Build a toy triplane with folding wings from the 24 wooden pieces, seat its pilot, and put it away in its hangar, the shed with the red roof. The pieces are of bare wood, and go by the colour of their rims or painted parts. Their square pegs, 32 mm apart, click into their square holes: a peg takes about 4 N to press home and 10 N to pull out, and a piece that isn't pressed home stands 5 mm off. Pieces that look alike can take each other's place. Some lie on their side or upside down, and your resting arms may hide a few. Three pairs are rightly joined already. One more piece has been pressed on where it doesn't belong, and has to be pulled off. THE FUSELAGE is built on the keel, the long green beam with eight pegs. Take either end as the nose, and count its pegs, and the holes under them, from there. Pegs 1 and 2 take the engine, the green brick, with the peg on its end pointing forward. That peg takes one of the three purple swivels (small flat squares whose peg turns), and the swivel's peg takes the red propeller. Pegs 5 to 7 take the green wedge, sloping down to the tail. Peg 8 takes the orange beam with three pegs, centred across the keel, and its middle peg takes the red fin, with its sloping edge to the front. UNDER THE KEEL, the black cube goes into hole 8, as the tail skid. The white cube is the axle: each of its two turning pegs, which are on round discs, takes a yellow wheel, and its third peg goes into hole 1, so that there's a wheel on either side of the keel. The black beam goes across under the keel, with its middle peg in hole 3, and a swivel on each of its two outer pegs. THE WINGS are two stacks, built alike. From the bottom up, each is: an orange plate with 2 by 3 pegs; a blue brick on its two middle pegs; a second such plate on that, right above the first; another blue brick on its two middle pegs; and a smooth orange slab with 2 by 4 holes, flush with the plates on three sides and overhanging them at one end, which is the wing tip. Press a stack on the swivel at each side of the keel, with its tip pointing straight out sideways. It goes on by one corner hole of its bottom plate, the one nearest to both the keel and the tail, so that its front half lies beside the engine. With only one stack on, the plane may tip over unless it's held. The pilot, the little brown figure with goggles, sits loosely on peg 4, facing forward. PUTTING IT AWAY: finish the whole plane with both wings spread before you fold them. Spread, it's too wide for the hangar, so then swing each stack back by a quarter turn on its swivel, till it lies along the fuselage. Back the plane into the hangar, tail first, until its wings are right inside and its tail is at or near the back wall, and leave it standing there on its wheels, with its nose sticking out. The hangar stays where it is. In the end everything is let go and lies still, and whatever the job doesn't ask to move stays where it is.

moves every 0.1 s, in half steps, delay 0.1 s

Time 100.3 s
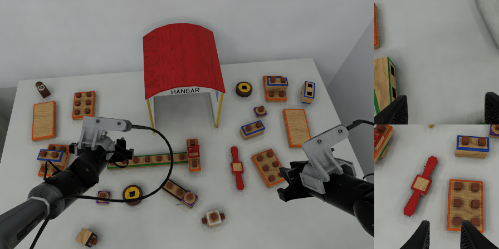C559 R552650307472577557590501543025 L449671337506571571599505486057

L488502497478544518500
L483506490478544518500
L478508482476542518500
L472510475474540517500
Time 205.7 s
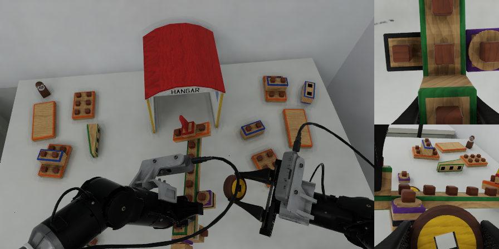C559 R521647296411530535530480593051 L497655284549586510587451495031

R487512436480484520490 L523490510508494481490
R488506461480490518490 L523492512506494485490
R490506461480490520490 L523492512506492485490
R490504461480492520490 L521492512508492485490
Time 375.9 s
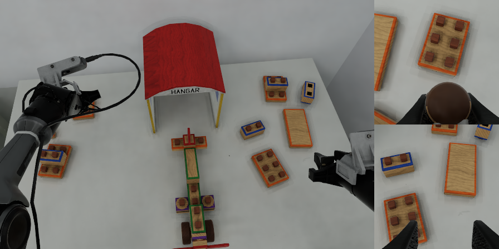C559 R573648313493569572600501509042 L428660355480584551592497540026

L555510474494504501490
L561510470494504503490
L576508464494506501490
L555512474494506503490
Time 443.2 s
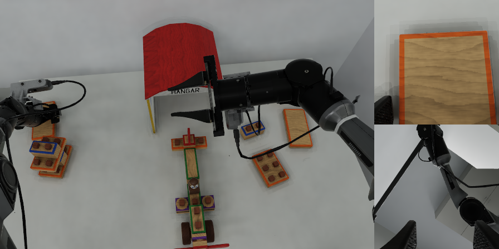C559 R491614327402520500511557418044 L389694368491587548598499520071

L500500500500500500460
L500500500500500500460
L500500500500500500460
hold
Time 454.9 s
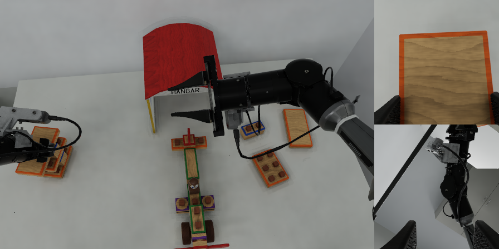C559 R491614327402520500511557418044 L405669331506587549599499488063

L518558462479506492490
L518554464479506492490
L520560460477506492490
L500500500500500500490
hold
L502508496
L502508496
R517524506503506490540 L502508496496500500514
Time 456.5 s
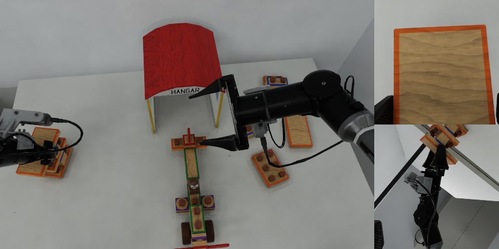C559 R504628325408540504523560423092 L406671330507588547599499488074

R569582572524534464500 L491424467
R574586580528536463500 L490418463
R573582586530536463500 L490424465
R579584589534536459500 L492448477
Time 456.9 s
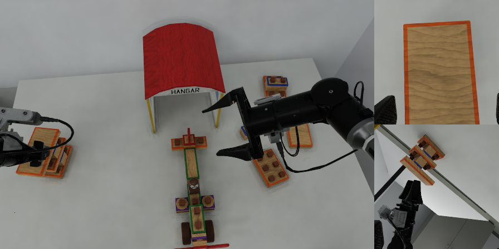C559 R512637323414551505532560426092 L405660324507588547599499487074

R585584587537536458500 L495470487
R581578587534534459500 L496484496
R586578585537532458500 L496488500
R592580586539530456500 L494488499
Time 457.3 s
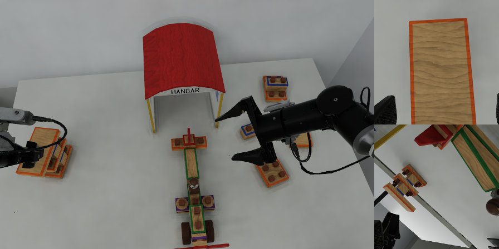C559 R520647324423563510540560431092 L405657322507588547599499487074

R584572583536528460500 L494488499
R590570584539524456500 L496490500
R598572585541522452500 L498492502
R588562584541522458500
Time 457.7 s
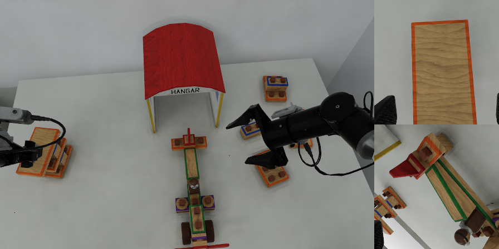C559 R529655325432572514549559436092 L404655322507588548599499487074

R594562584543518454500
R600564585545514450500
R588552584543516456500
R592550586545512454500
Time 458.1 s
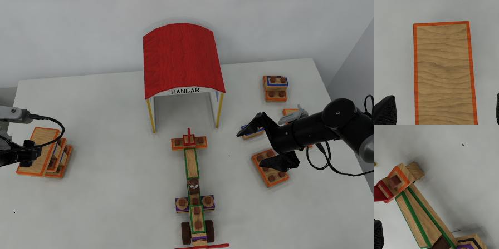C559 R537663325443580517560555442092 L404655322507588548599499488074

R599552589545508450500
R609554592550502445500
R615556594550498443500
R612554600550494443500
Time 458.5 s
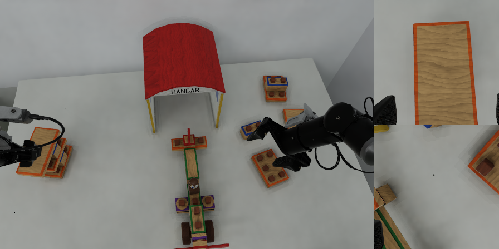C559 R546669327455587521573549451092 L404655322507588548599499488074

R612550602550492443500
R609542608552488443500
R607536610554486443500
R605528616554482445500
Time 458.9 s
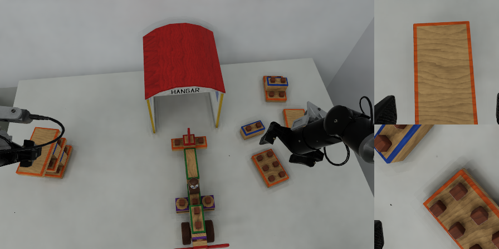C559 R557676331471593524586536464092 L404655322507588548599499488074

R602520619556478446500
R598512623556478450500
R587502628557478454500
R575492625557480460500
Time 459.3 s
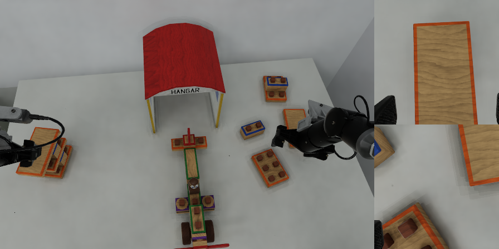C559 R568682336484595526595522479092 L404655322507588548599499488074

R564484621554482463500
R556480618554484467500
R548476614553486471500
R545476611553488473500
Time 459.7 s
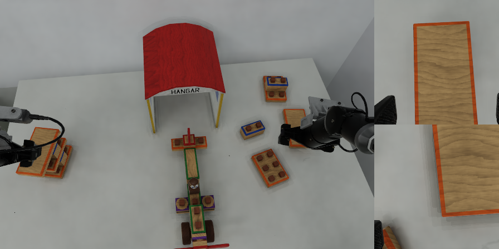C559 R574684340491595529598513488092 L404655322507588548599499488074

R541474609553488475500
R539472609553488477500
R537470608553486477500
R535468606551486477500
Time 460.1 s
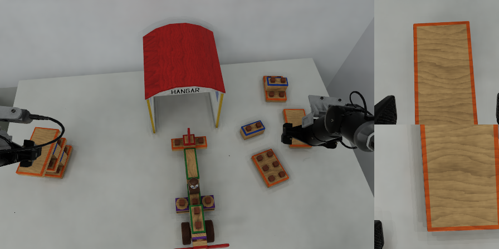C559 R577685343495595531599508492092 L404655322507588548599499488074

R530468602550488481500
R526466599550490483500
R522466595550492485500
R522466595550494485500
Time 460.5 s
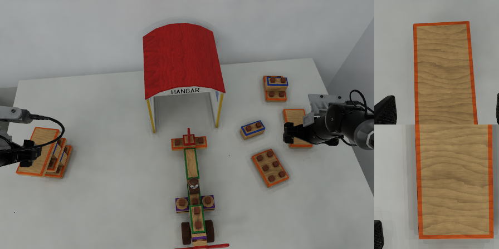C559 R579686344496595531600506495092 L404655322507588548599499488074

R520466595550494485500
R520466595550494487500
R517466590547494489500
R513464584545496491500
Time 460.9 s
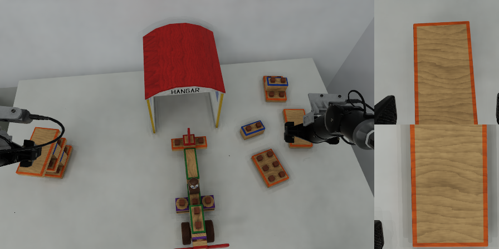C559 R580686346498594534600504496092 L404655322507588548599499488074

R510464577543496492500
R505464571539498496500
R501466562534500500500
R501470552530500499500
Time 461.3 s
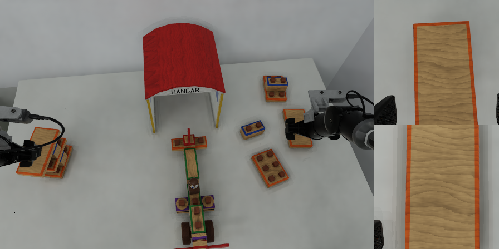C559 R581685350500592540600500499092 L404655322507588548599499488074

R501474546526500501500
R500478538522500500500
R501482530518500500500
R500486522514500499500
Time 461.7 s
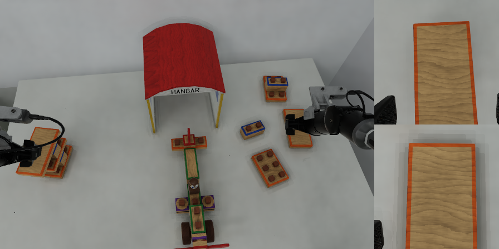C559 R581684353500588547600500499092 L404655322507588548599499488074

R499490514508500501500
R499494508
hold
hold
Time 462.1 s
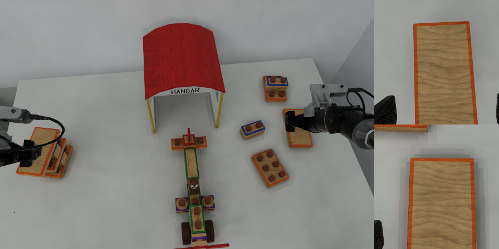C559 R581683355500587550600501499092 L404655322507588548599499488074

hold
hold
R501516512
R500530520502502500500
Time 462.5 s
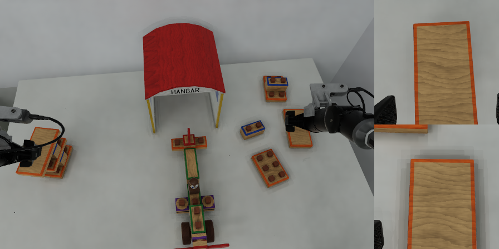C559 R581683356500586550600501499092 L404655322507588548599499488074

R500534520
R498530518
R498524518
R498518516
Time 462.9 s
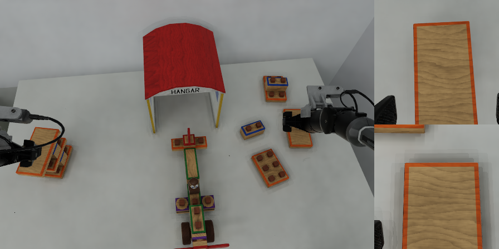C559 R581688359500586550600501497092 L404655322507588548599499488074

R497516514
R497514512
R497508508
R497506508
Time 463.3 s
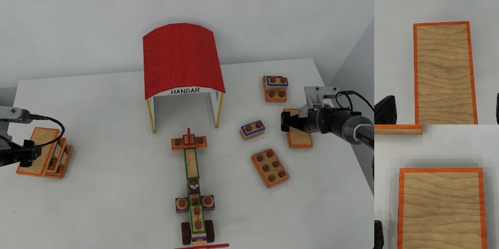C559 R582691361500586550600501497092 L404655322507588548599499488074

R497508510
R497508510
R497504506
R496500504
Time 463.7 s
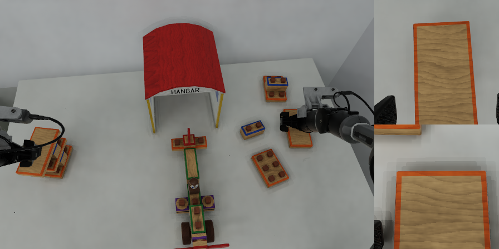C559 R582693362500586550600501497092 L404655322507588548599499488074

R496496502
R496496502
R496496502
R496496502
R496496502
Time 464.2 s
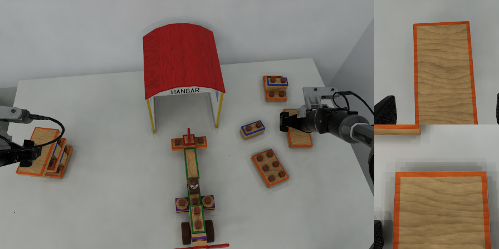C559 R582694362501586551600501497092 L404655322507588548599499488074

R496496502
R498496502
hold
hold
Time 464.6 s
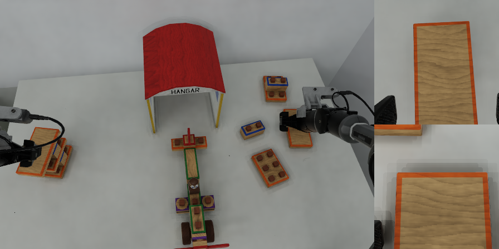C559 R581694362501586551600501498092 L404655322507588548599499488074

R500498500500500500460
R500498500500500500460
R500498500500500500460
R500498500500500500460
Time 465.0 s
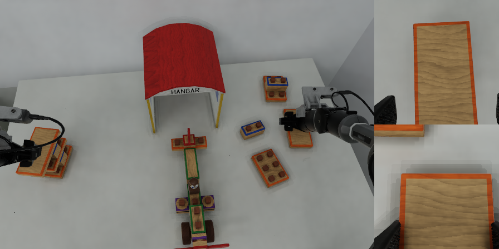C559 R581693362500586551600501498063 L404655322507588548599499488074

R500500498500500500460
R500500498500500500460
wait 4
R494468499502498500490
R488436501504496498490
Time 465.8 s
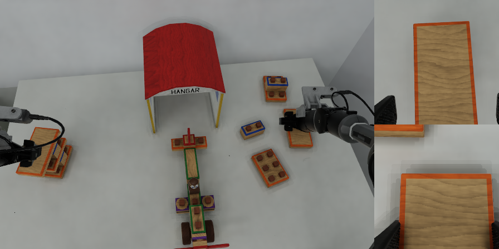C559 R581693362500586551600501498063 L404655322507588548599499488074

R464414498508488499490
R442406496512482499490
R427424486510478499490
R422442478508476501490
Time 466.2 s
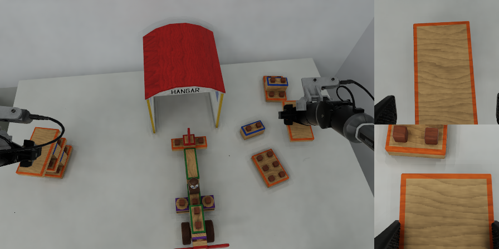C559 R576680362498583555600500504063 L404655322507588548599499488074

R426462474504478500490
R430486458498476500490
R433502449494476499490
R437510447492478499490
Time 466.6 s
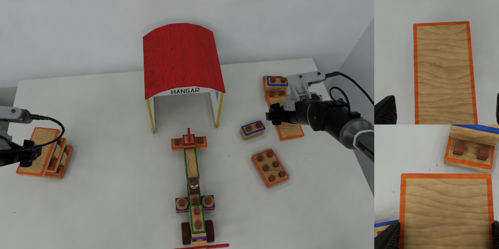C559 R563673358490581557598499518063 L404655322507588548599499488074

R458512461494486501490
R469516467494490499490
R477522467492490499490
R479524468490492499490
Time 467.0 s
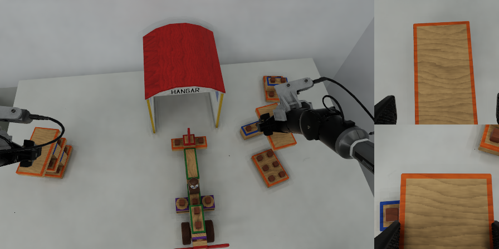C559 R556674352485583554596499527063 L404655322507588548599499488074

R481522470492492499490
R483522474492494499490
R486520476492494499490
R488518479494496499490
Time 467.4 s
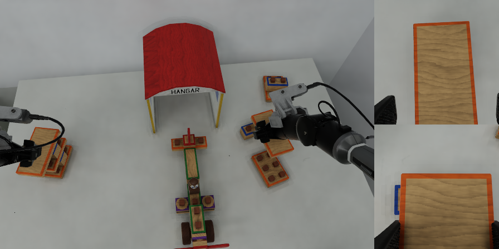C559 R553676348484584551595499531063 L404655322507588548599499488074

R490518479494496499490
R490520479492496501490
R492518483494496501490
R493516487494498499490
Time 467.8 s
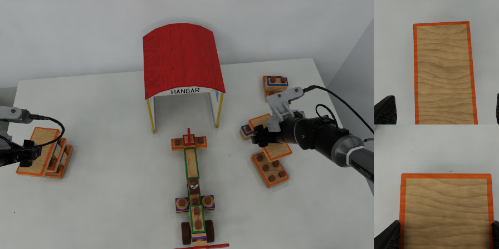C559 R552677346482585550594500534063 L404655322507588548599499488074

R495514489
R497512492
R501512494
R501512494
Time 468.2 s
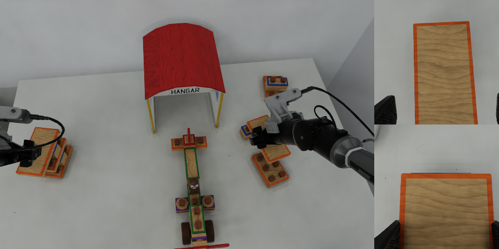C559 R551677345482585549594500534063 L404655322507588548599499488074

R501512494
R501512494
R501510494
R500510496
R502508496
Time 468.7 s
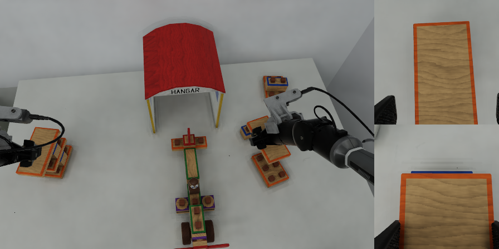C559 R551677344482586549594500534063 L404655322507588548599499488074

R500506498
R500506498
hold
hold
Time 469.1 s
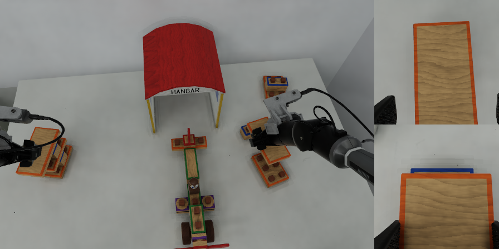C559 R551678344482586548594500534063 L404655322507588548599499488074

hold
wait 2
R492498521
R486498539
R485494543
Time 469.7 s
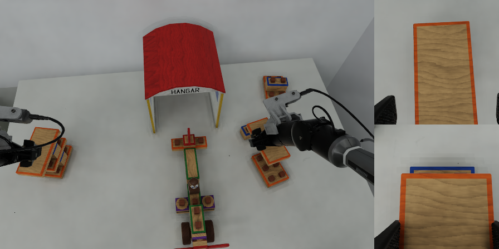C559 R551679345483587547594500534063 L404655322507588548599499488074

R485490543
R486490539
R486490535
R489490531
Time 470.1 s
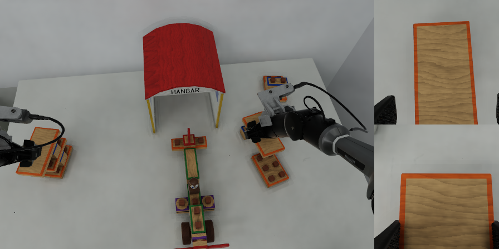C559 R549680351483587546594501534063 L404655322507588548599499488074

R489488527
R492486523506498503490
R494490517
R497496514
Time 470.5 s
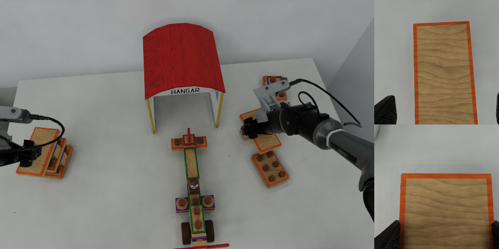C559 R547681353483587546594501534063 L404655322507588548599499488074

R495496514506500503490
R497492514506500503490
R497488512506502503490
R497486510
